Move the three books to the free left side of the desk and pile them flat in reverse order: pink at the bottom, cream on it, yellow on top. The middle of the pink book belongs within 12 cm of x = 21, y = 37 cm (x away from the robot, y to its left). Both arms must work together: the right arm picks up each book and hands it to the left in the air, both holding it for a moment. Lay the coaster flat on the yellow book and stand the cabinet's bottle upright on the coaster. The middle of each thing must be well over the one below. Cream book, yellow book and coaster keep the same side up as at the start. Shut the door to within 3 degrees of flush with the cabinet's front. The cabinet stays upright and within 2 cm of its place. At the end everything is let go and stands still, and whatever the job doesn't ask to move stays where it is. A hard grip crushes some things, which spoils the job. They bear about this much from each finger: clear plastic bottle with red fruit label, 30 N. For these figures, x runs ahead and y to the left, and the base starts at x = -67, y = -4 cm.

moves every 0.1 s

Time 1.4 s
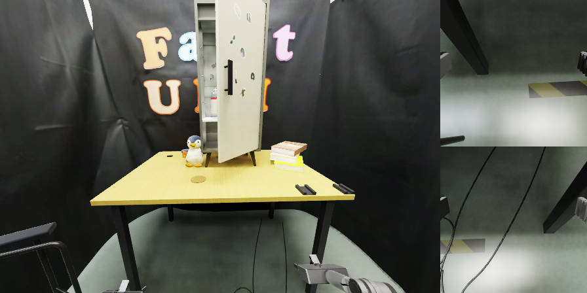C514 R604682387502569573600497500092e607640260 L403695374498567574600503500092e400642244 E500513

R499478493 L506483494500502496500
R496456485501500501500 L517466487501505490500
R496449483502500501500 L519461484501507489500
R496451483502500501500 L519462484500507490500
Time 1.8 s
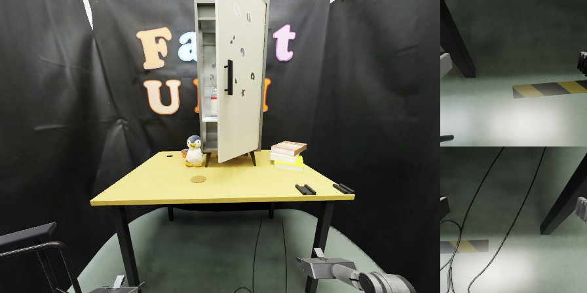C514 R603664381502567574600497500092e608640259 L407681369511566574599491494092e391641241 E500513

R496451484502500502500 L518462484500506489500
R496450484 L518461483501506489500
R496451485501500501500 L519461484501506489500
R496448487503500501500 L518461484500506489500
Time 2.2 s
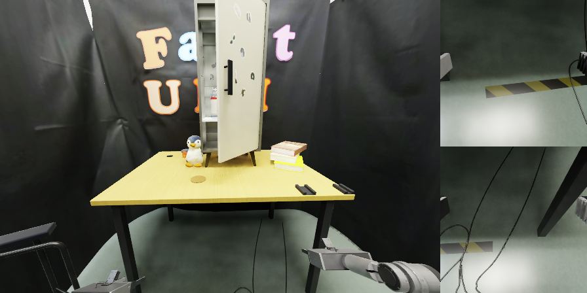C514 R602642374502565576600498499092e609638264 L414664362527562573596476485092e380637239 E500513

R495449490 L518461484500506489500
R495449492502500501500 L518461484501506489500
R495448495 L517462484501506490500
R495446497503499501500 L517462484500507490500
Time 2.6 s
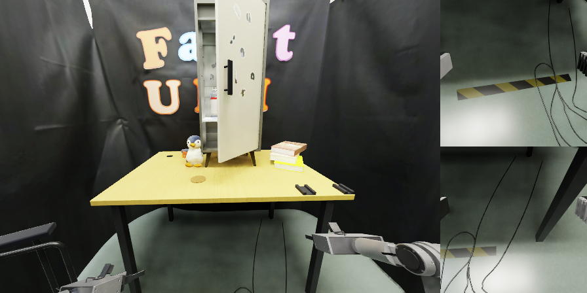C514 R601620370502563578600499498092e610632279 L420647356542557571590462477092e371633239 E500513

R495447498503499501500 L518462484499507489500
R494447501503499500500 L518462484498506489500
R494445502 L519461483498506489500
R494445501502499501500 L519462483498506489500
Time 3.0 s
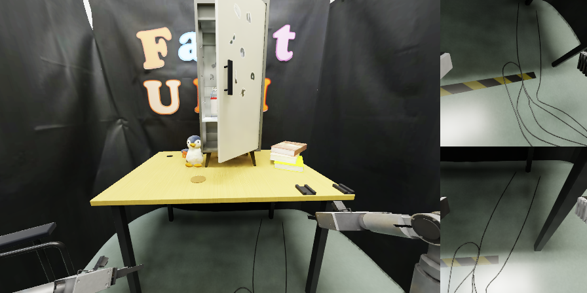C514 R600600370502560580600499498092e609620297 L427632350555551566581450471092e363628241 E500513

R493447501503500501500 L519463484497506489500
R493450502 L519462484496507489500
R493454503502499500500 L519462483495507489500
R493457503 L519463483495507489500
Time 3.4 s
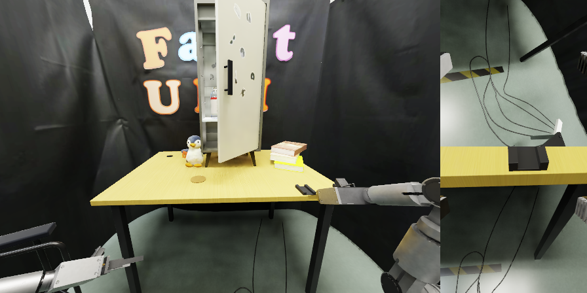C514 R598576371502557582600500497092e606600312 L435614342570545556568434468092e356622248 E500513

R492459503502499500500 L520463483495507489500
R492463503 L520464484494507489500
R492463504501498501500 L521462483493507489500
R489464504501499502500e453471499 L521461483492507489500
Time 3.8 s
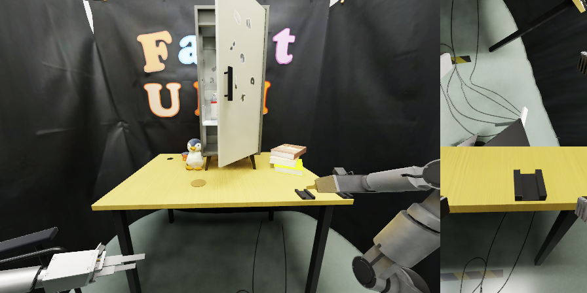C514 R594570371502555584600500498092e591595315 L441607333581538545554422469092e353622249 E500513

R490465504504499500500 L521462483492507489500
R493477502499499501500 L512477490496504493500
R494476502 L513477490495504493500
R493469504502499500500 L519468485491507490500
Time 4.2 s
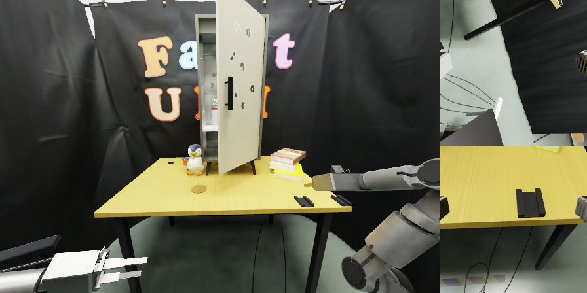C513 R590564373503553585600500496092e581591315 L444602330589532534542413473092e351619253 E500513

R494478502500498500500 L512477490495505494500
R494476502 L512477490495504493500
R493469504502499500500 L518468485492506490500
R494478502499499500500 L513477489495504494500
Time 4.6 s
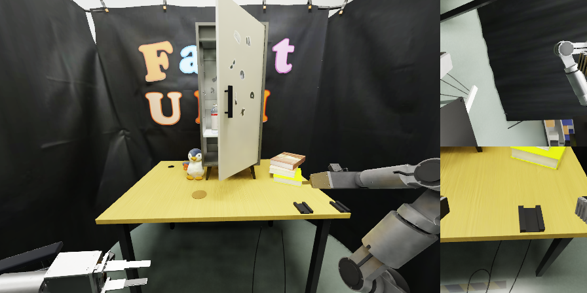C513 R591564373502551586600500497092e582592314 L452601323593525525531407478092e357622251 E500513

R494476502 L513476490495505493500
R493469504502499500500 L518467485492507490500
R494478502500499500500 L512477490495504493500
R494477502 L513476489494504493500
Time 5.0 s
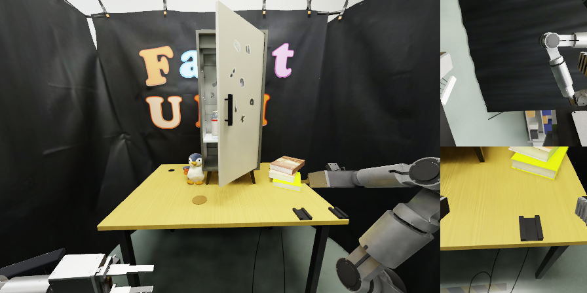C514 R589562373502551586600500498092e580590313 L456599317596518519522404483092e359622248 E500513

R493469504502499500500 L518467485491506490500
R494477502499498500500 L512476490495504493500
R493476502498498500500 L513476490495504493500
R492469504503499500500 L518467485492507490500
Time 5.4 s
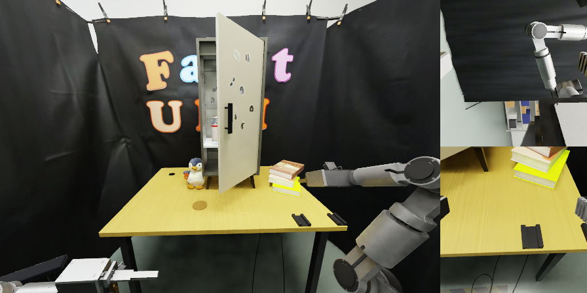C514 R585562374502549587600500498092e575591312 L461600312599508509509401493092e361627248 E500513

R494478502500499500500 L511476490495504493500
R495478502 L512476490495504494500
R495483502 L510482492495504495500
R496492501 L504491498498501497500
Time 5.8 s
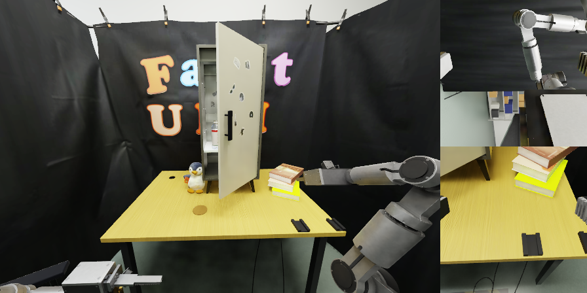C514 R585566377502549587600500498092e575595314 L465604311600502503502400499092e366633250 E500513

R497499500 L501497500e504504500
R497500500 L501498499e503505502
R497500500 L502497499
R498500500 L502498499e499503503
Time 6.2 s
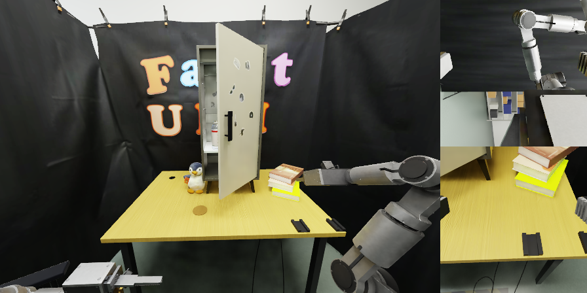C514 R585566377502550587600500498092e575596314 L466604311600501503501400500092e367634249 E500513

hold
Le500504503
Le499503503
Le498503503
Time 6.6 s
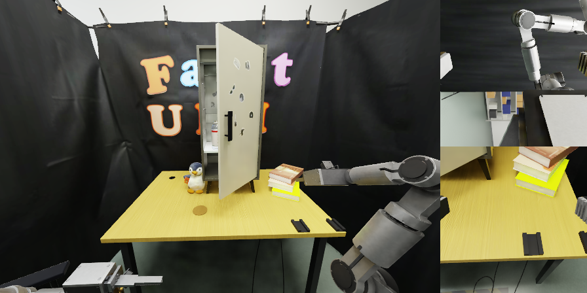C514 R585566377502550587600500498092e575595314 L466604311600501503501400500092e367634249 E500513

Le499503503
B504497500
B508493502
B511490503
B514488504
B514488504
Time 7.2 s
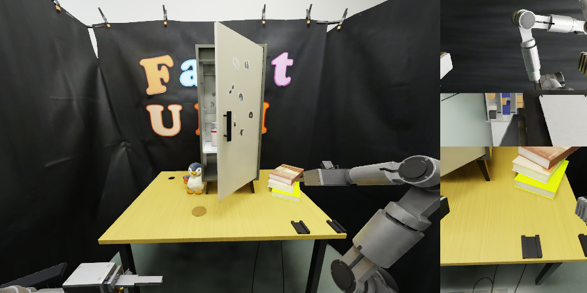C514 R585566375501550587600500499092e575595312 L466604309600501504501400500092e367634247 E500513

B514489504
B514489505
B514489505
B514488504
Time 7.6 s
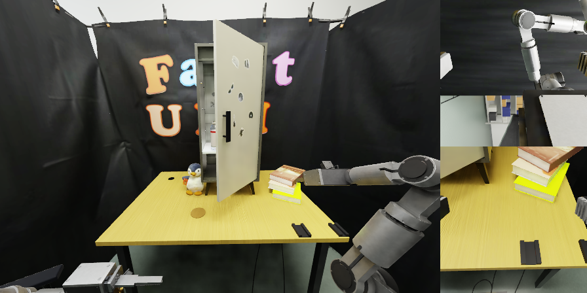C514 R587566377501550587600500499092e577595314 L468604311600501504501400500092e369634249 E500513

B514488504
B514488504
B514488504
B514488504
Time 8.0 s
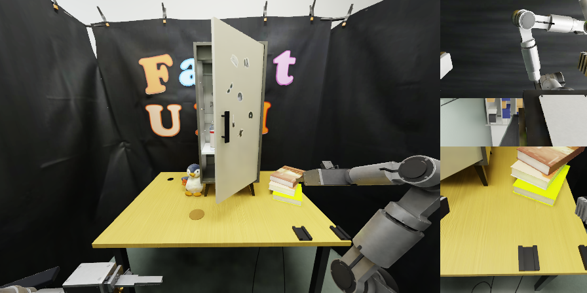C514 R586566379501550587600500499092e576595316 L468604312600501504501400500092e369634249 E500513

B514488505
B514488505
B514488504
B514489504
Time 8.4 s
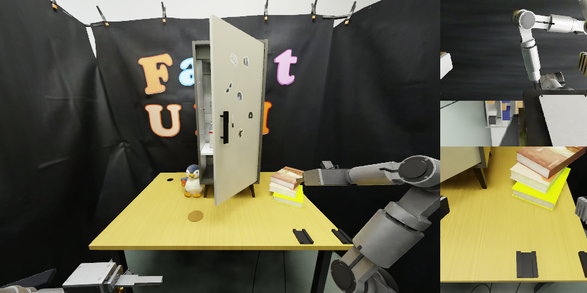C514 R585566376502550587600500498092e574595312 L466604310600501503501400500092e367634248 E500513

B514489504
B514489505
B514488505
B514488504
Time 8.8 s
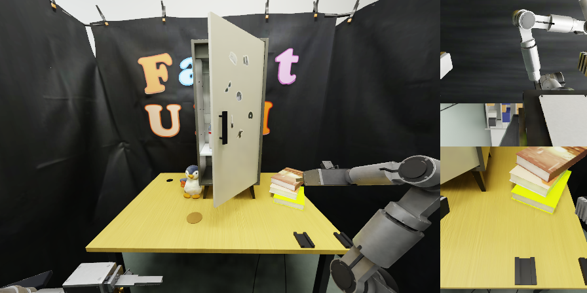C513 R586565377501550587600500499092e576594313 L467603310600501504501400500092e368633247 E500513

B514488504
B514488504
B514488505
B514488505
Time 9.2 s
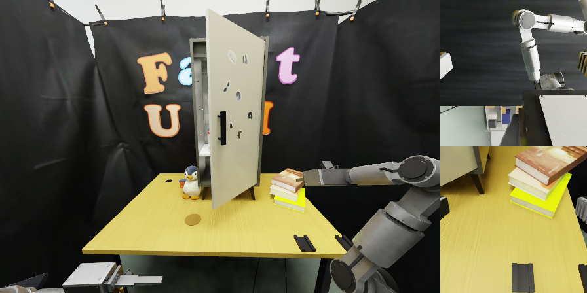C514 R586570376501550587600500498092e576599313 L468607310600501504501400500092e369637248 E500513

B514488504
B514488504
B514489504
B514489504
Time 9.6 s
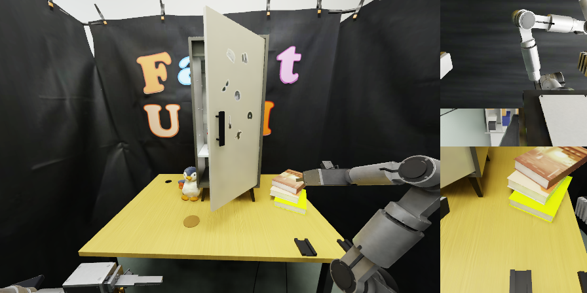C514 R587566376502550587600500498092e576595312 L467604310600501503501400500092e368634249 E500513

B514489504
B514488505
B514488505
B514488505
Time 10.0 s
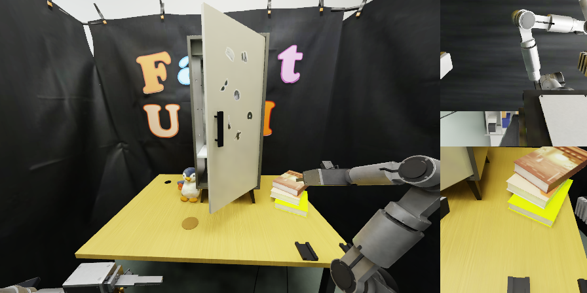C514 R587563376502550587600500498092e576593313 L468601310600501503501400500092e369631248 E500513

B514488504
B514488504
B514488504
B514488504
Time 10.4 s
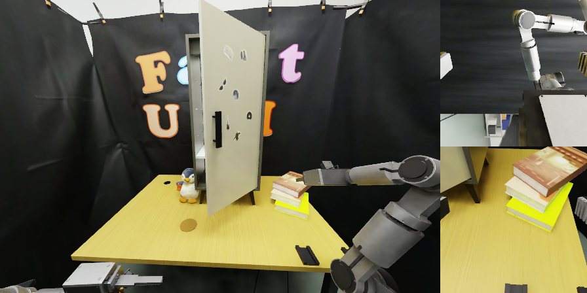C514 R587562375503550587600500497092e576591312 L468600310600501502501400500092e368630249 E500513

B514489505
B514489505
B514489504
B514488504
